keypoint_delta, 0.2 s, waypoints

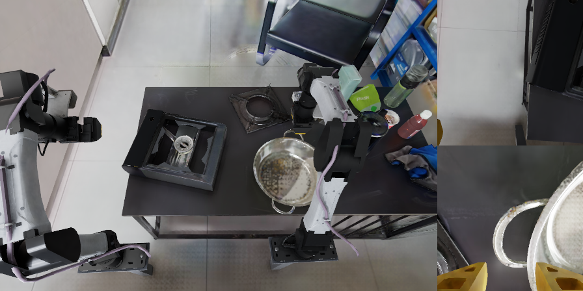R 295 753 535, 4 100 1, -2 1 -100, 31. L -378 575 382, -2 89 46, 100 -1 6, 94. Camera 889, 1 86 51, 100 -1 0

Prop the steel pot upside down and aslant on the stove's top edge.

R502502510497501495489501505
